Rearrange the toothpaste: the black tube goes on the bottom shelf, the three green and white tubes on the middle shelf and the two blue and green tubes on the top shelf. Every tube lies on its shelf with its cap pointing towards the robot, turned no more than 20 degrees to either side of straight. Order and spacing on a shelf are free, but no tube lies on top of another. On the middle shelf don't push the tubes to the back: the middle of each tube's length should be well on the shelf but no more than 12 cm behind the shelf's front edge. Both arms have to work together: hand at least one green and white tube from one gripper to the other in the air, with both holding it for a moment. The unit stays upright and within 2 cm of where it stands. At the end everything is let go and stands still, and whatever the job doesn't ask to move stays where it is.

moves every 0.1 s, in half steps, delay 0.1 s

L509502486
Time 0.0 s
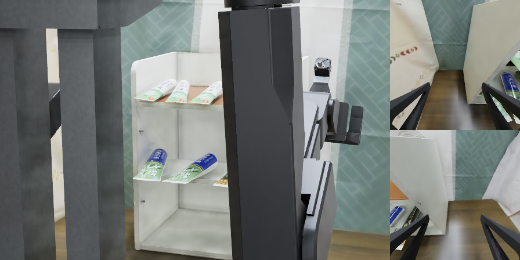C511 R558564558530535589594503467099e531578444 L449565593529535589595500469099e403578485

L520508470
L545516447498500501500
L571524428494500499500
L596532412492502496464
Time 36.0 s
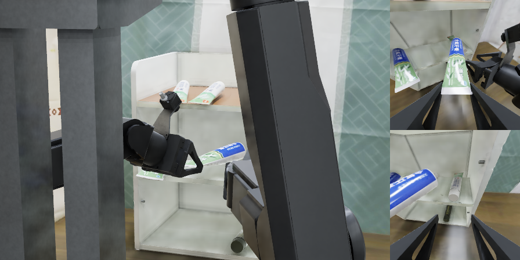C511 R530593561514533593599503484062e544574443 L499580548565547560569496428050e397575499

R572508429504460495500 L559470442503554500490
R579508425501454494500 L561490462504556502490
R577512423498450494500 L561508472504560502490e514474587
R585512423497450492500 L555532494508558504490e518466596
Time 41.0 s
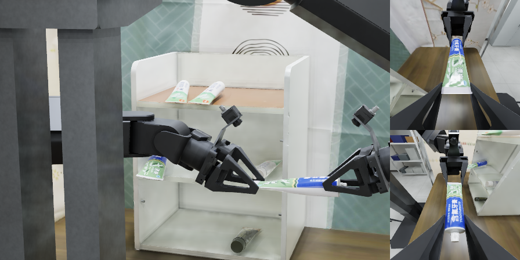C511 R554582529413539530533500594035e599526452 L528586537586542473470500405050e411556542

R494502499500498500466
R496502498
R497502500
hold
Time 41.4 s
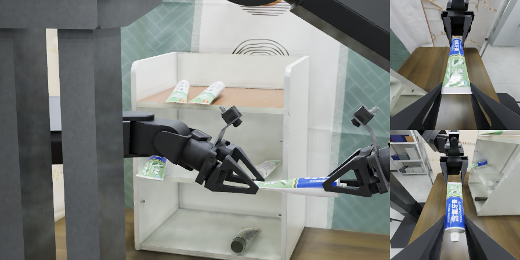C511 R554582528413539530533500595035e599526452 L528586537586543473470500405050e411556542

hold
hold
hold
L500500500500500500522
L500500500500500500522
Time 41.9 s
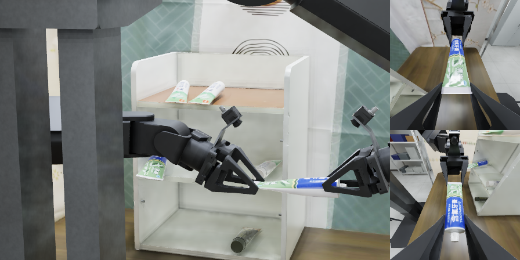C511 R554582528413540530532500595035e599526452 L528586537586543473470500405050e411556542

L500500500500500500520
R504496502
R506496501
R506496501
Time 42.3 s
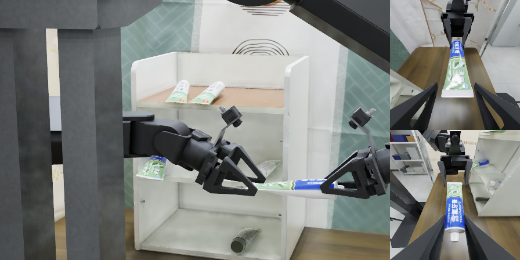C511 R553583528413539529532500595035e598526453 L528586536586542473470500405070e411556542

R506496501
R507498500 L491500502
R507498500 L484500505
R507498500 L468502511
R510498500 L456504515501496502500
R500486503502506503490 L456508518501476504500
R492472506506510508490 L466504511499460506500
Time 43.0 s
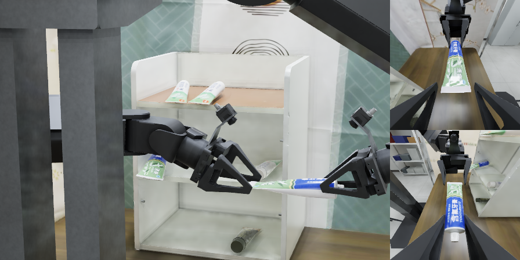C511 R553583528412538529531500595035e598526453 L526585536586542472469501405070e409556542

R474452512507516512490e504490472 L472488489497452502500
R458450506504520512490e504490465 L474474492498442501500
R440440507506524511490 L460450507499434498491
R430430509507530512490 L455440506498430497491
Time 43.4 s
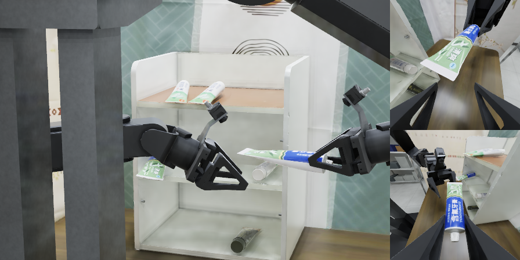C511 R548571536416529546547498588035e599525448 L519584542587547512514501401068e401565526

R422422508507538510490 L451422504498430491495e510554378
R418414511507544510490 L446418505496432488500
R417416512505548506490 L432422513497432490500
R419416522505554506490 L425426520500434493500
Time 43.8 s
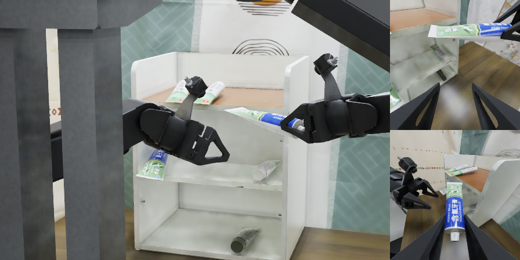C511 R540559543433523570572497569035e598526441 L509573546573546551557502418061e402574507

R422424535503558508490 L427432519498442494500
R419436542502560509490e390664559 L430436519500448493500
R434456549498562511490e364664593 L431444521501454494500
R443474557496562515490 L437454516499462496500
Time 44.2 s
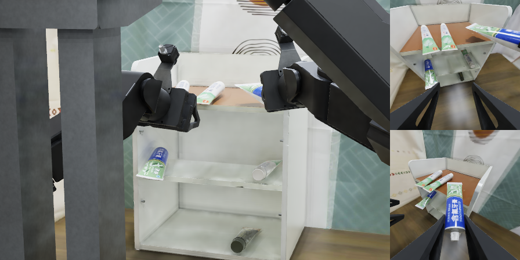C511 R533547554483528595598493520035e583548447 L493558553542543580588502453061e411578494

R456492562491554512490 L451468514499474496500
R471504566490552510490 L460478510500482497500
R490526557488540507490 L474492505500490500500
R491532549489528508490 L487498500
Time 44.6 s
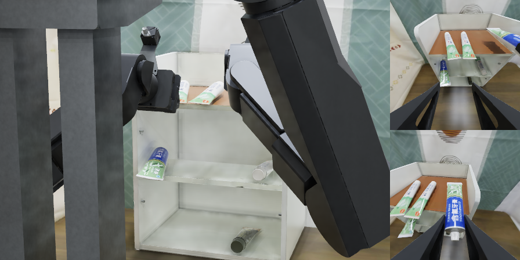C511 R528544564521531593598499478035e558567468 L484551556528541587595501469061e415579491

R500522527491514502490 L495504496
R498512514 L495504496
R498504504 L495504496
L495504496
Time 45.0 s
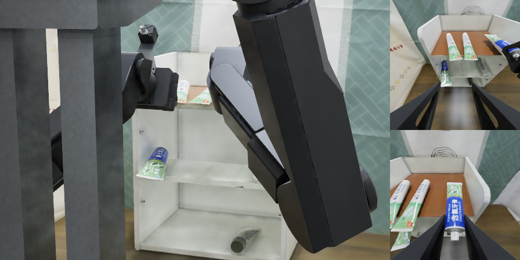C511 R528548569529536589595500469035e551569474 L483551556527541587595501470061e415579491

L496504498
hold
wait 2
R500500507
R502500516
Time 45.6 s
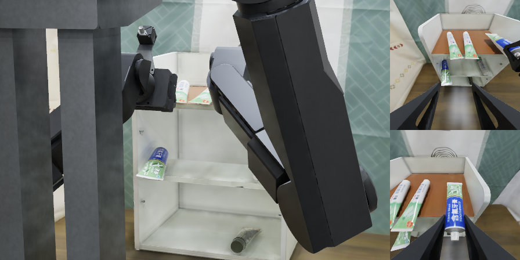C511 R528548569529537589595500469035e551569474 L483551556527542587595501470061e415579490

R508498531
R511498542
R516502548
R515506551498504501490
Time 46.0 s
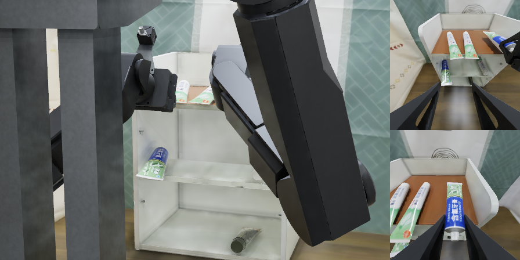C511 R529547575528536589595500470035e551568478 L483551556527542587595501470061e415579490

R516514545
R512516540
R509520523
R508522511
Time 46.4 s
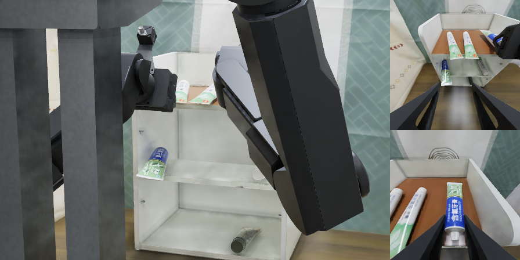C511 R531549583529537588595500469035e551566483 L483551556527542587595501470061e415579490

R502516503
R503516500
R499514498
R500514497
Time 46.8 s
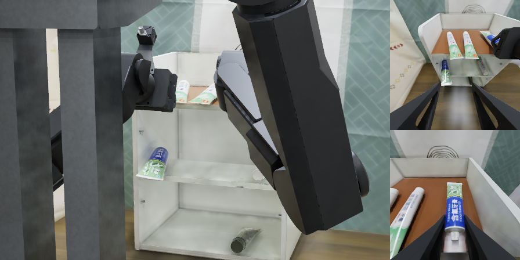C511 R532550584529536589595500469035e551566483 L483551556527542587595501470061e415579490

R499512496
R500514497
R500512497498500501514
R500514497497500502514
R500510497498500501514
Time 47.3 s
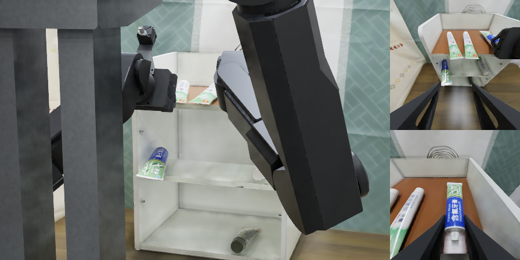C511 R532550584529536589595500469039e551566483 L483551556527542587595501470061e415579490

R498510497497500500505
R498510497
R498510497
R498508497
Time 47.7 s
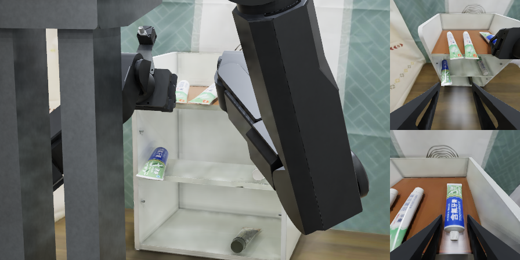C511 R532551584529536589595500469047e551566483 L483551556527542587595501470061e415579490

R499504498
hold
hold
hold
L502500499500498500460
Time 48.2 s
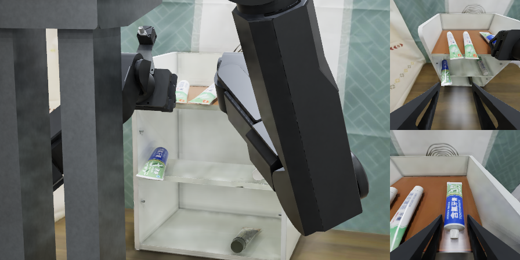C511 R532552584529537588595500469047e550566483 L483551556527542587595501470061e415579490

L504502499502494499460
L513506500504488499460
L518510501506484501472
L528520511504482502489e539500506
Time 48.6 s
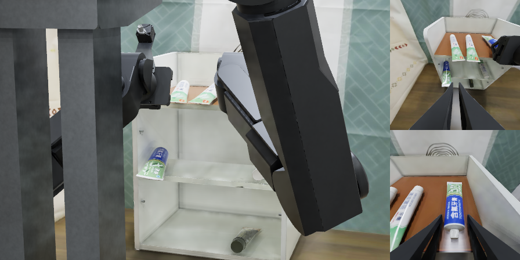C511 R532552584529537588595500469047e550566483 L483550556522539590597499477005e418579488

L529518523507482502500e538498524
L534512542509488506500
L529506553508488504500
L520504557504492502500
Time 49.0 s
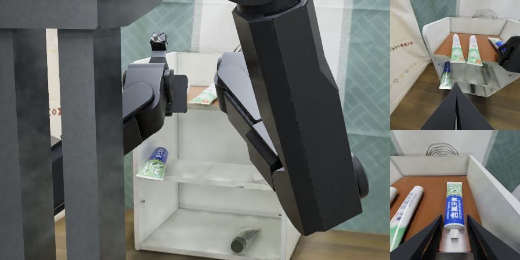C511 R532552584529537588595500469047e550566483 L486553559513536592599499487000e425579489

L512504560502494503500e505488578
L506500555e493486582
L508496551508502507500
L500506540503502508500
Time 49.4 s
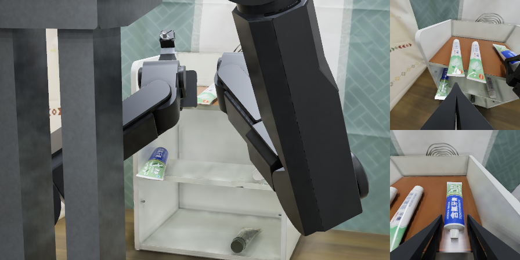C511 R532552584529537588595500469047e550566483 L490552571509535593600496492000e429577501

L497508537502500506500
L495500544505498506500e486484558
L493500548505498506500e482482563
L496500542504502509500
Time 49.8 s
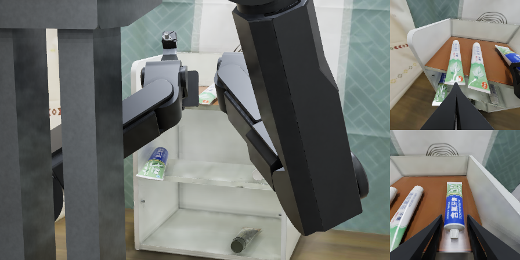C511 R532552584529537588595500469047e550566483 L491553576509535593600496492000e429575507

L497502532503500508500
L497502522
L495502516504498505500
L490502507e483492525
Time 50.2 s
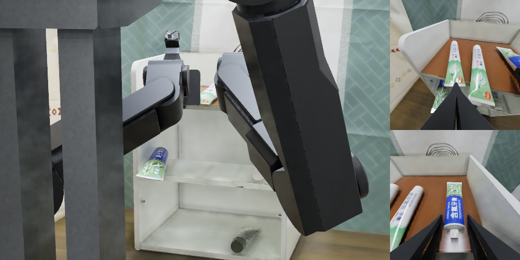C511 R532552584529537588595500469047e550566483 L491553580509535593600498491000e428574512

L493502500e483492525
L493498480505502506500
L492500459504500505500
L493502440501502504500
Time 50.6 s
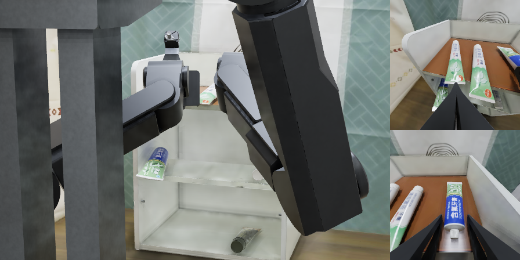C511 R532552584529537588595500469047e550566483 L490553578508534594600498492000e427574513

L499506431500506503500
L512498446498512501540
L526496458496516501540
L535494479496518501540
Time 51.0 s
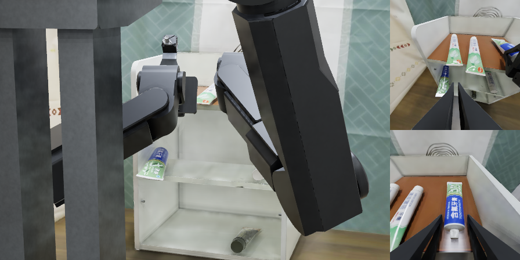C511 R532552584529537588595500469047e550566483 L491555567511536593599500488018e425576506

L539496489493520500533
L535494497494518502520
L530486503498516501509
L517488503501510502500
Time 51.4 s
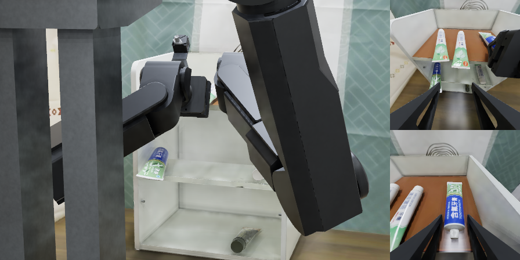C511 R532552584529537588595500469047e550566483 L497556564522543588597499476060e426575508

L507492502
L502494503
L501494504
L501494504
L501494504
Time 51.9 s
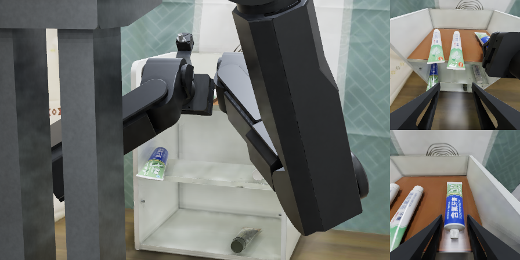C511 R532552584529537588595500469047e550566483 L499555564525543587596499473060e426575509

L501496504
hold
hold
hold
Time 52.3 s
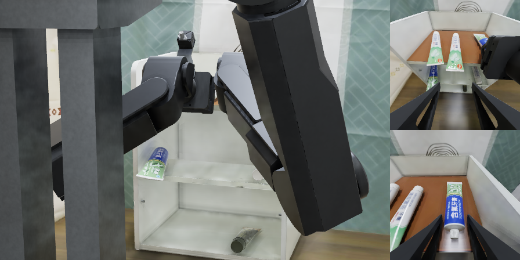C511 R532552584529537588595500469047e550566482 L500554564525542587596499473060e426574511

hold
R496500488 L484500502500504500500
R495500479 L471498504499510498500
R486498461 L455492506500512497500
R480498445 L450484507504512495500
R476498438 L469486505504506495500
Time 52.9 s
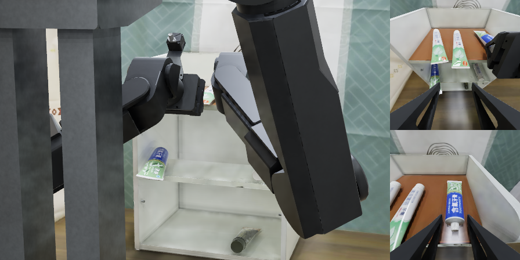C511 R530551581530538588595499469047e550567480 L495555565532544584594499465060e419574513

R485494439502496503500 L484490505e487502492
R507496425503470508500 L521496502502492499500e542510476
R526496407503446510500 L542502499500484500500
R574500401504444502500 L553514488493488498500
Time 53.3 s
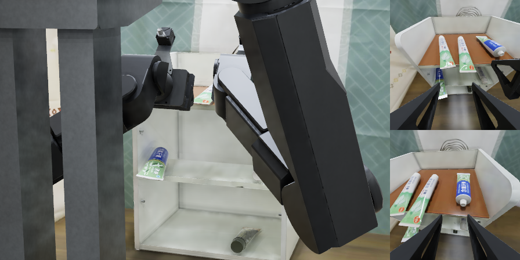C511 R525553569511539591599506486047e556566469 L493552567530539587594501467060e416573514

R578502417504442505500 L537518490493492500500
R577518433502444503500e625376376 L512514493497496502500
R586536441500446500500e599374405 L508510494
R592564447494448499500 L507506492
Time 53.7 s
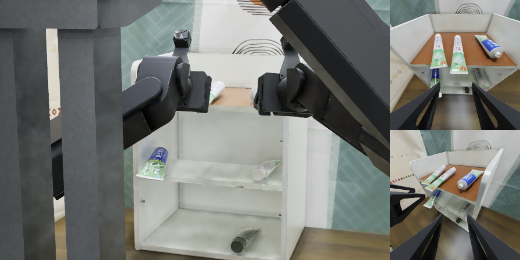C511 R532553553463533587593511535047e585546444 L498553566526541588596501472060e424574511

R598572448493450498500 L507504492
R595570447493454498500 L507506492
R590564453498456497500 L507504492
R586558461501464494500 L505504494
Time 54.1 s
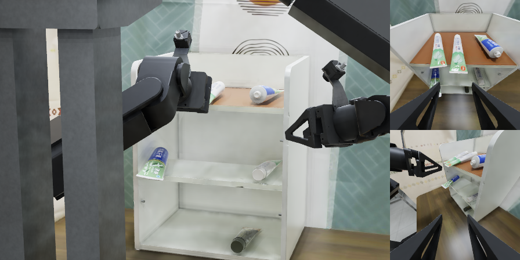C511 R544565539429533563569512571047e596530438 L498554566526541587596501471060e425574511

R582558467502472496500 L503500498
R572550467505478496500
R564538475506484498500
R546524481510488500500
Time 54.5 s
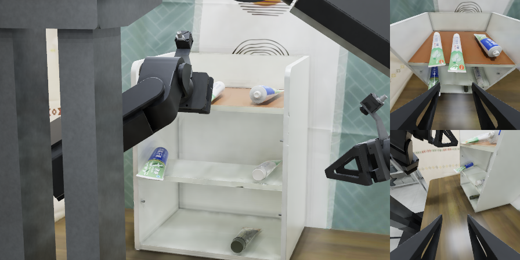C511 R557578527418537543549508587047e597528441 L498554565526542587596500471060e425575510

R537516483511492502500
R528508484511498502500
R519512486509504498500e510476487
R509510488506506498500e510476487
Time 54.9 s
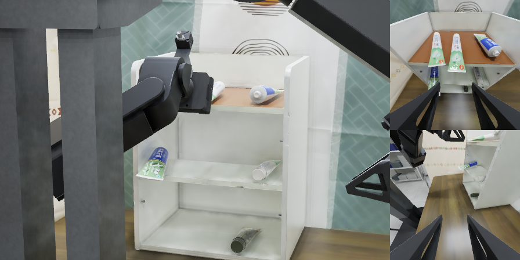C511 R564581524416533542545501589047e596530442 L499554565526542587596500471060e425575510

R503512478
R502502489
R499500496
R499500496
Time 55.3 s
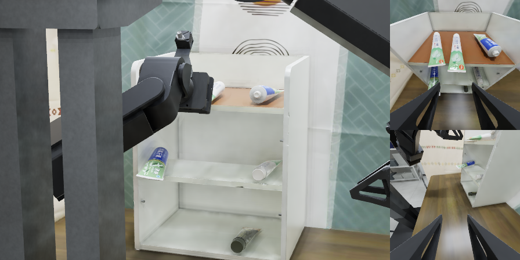C511 R565583523417534544547500588047e597528441 L499554565526542587596500471060e425575510

R499500496
R499500496
R499500496
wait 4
L502502503
L502504506
L509506518
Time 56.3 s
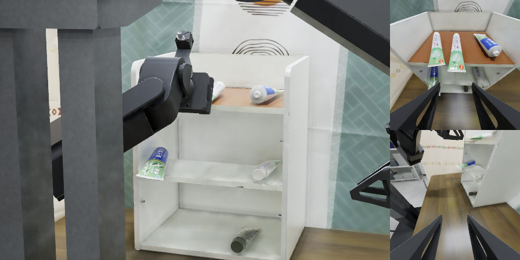C511 R565583522417534544547500588047e597527440 L499554565526542587596501472060e425575510

L513506530
L512502543
L511494549
L509492538
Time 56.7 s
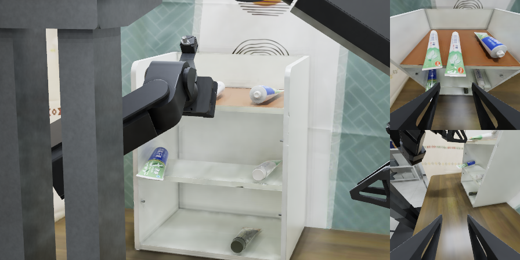C511 R565583522417534544547500588047e597527440 L500557569526543587596501471060e426574512

L507494527
L506494515e502490526
L503494510e499490523
L502492506
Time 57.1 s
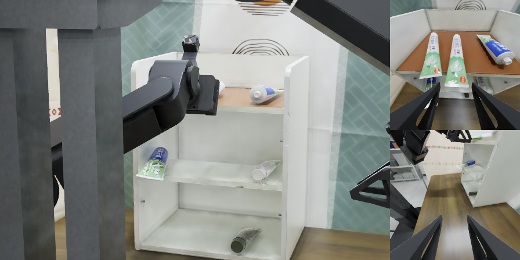C511 R565583522417534544547500588047e597527440 L502556574525542587596500472060e427572516

L498498504
L498500504
L498498504
L496498505500500500460
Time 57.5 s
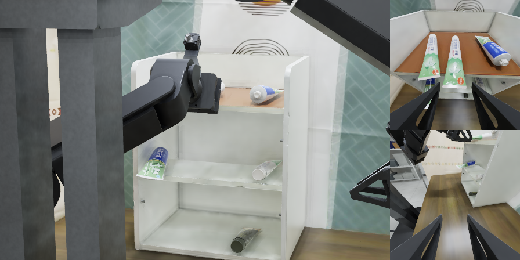C511 R565583522417534544547500588047e597527440 L502556574526542587596499472060e428572517

L495498506500500500460
L495500504501500502460
L495500504500500500462
L498500501500498500462
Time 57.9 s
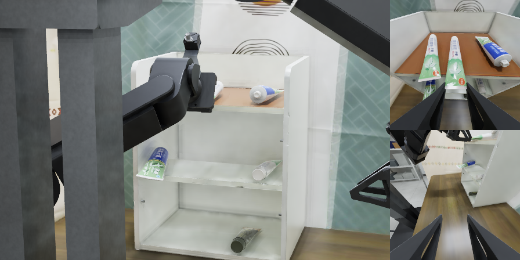C511 R565583522417534544547500588047e597527440 L502555574526542587596500472038e427572518

L498500501500500500462
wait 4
R504504502500496500500 L500496500
R508506504501492502500 L500492500
R519508509501486502500 L500484493502496499490
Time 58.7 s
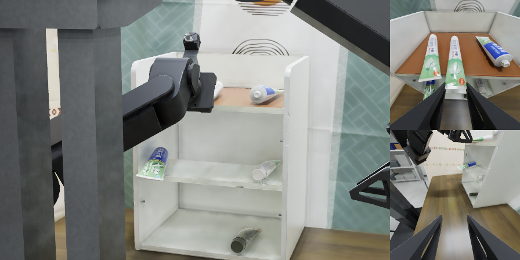C511 R565584521415533542545501590047e597527441 L502555575526542587596500472038e427572518

R529498519505484504500 L500476487503494498490
R531496519504486502500 L510476456506490495490
R527502510501486502500 L515476429511484492490
R520500510500492500511 L532496399507494490490
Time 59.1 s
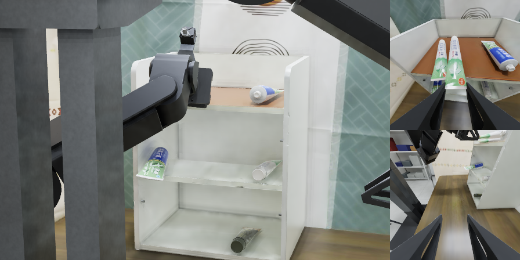C511 R569584520410530531533500594047e599525448 L499552572517537591598503481038e429572515

R514498512500498497511 L530508396507496492490
R507496512502500499507 L519514401508504494490
R503496515 L525516399507512492490
R505496516e503490515 L524518401508522494490
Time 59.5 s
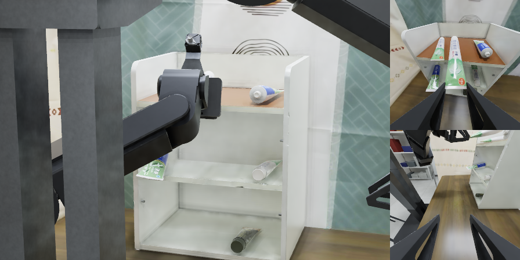C511 R570585519409530528530501595057e600523451 L502553554517530594598500482038e432577501

R506494515e505488514 L522520405510528493490e466506491
R505494514 L521532415508538497490e448498531
R509496508 L527536423507546500490
R505498506 L533530441508556497490
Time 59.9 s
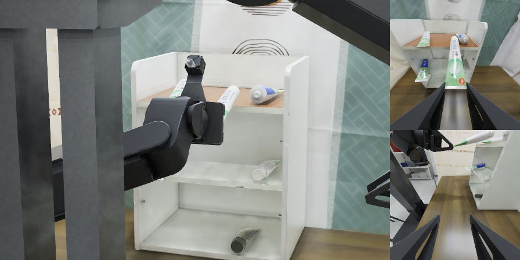C511 R570584521409529528530501595057e600523453 L507561536538526589592498461038e425577501

R504498505 L538526454505562496490
L537528473507568500490
L539530481503572500490e436450602
L535526497502572503490e435440598
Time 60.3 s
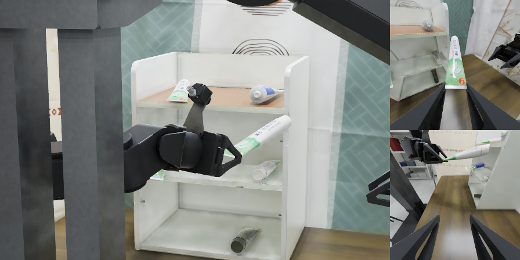C511 R570584521409530529530500595057e600522453 L516571527574527561564498423038e414570520

L530530510499568506490
L533522531505564504490
L532532541506560508490
L526540545508554511490
